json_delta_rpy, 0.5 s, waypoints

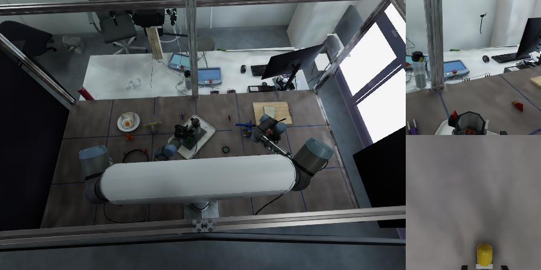R 475 -629 32, 12 -5 -99, 35 94 -1, 40. L 502 46 302, 77 -43 -46, -44 -89 10, 41. Camera -192 -6 1651, 42 -3 -91, -7 -100 0

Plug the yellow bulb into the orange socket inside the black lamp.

{"right": {"position": {"x": 1.7, "y": 0.1, "z": -9.5}, "rotation": {"roll": -0.1, "pitch": 0.0, "yaw": 0.0}, "grip": 0.46}, "left": {"rotation": {"roll": 0.1, "pitch": 0.0, "yaw": 0.0}, "grip": 0.46}}
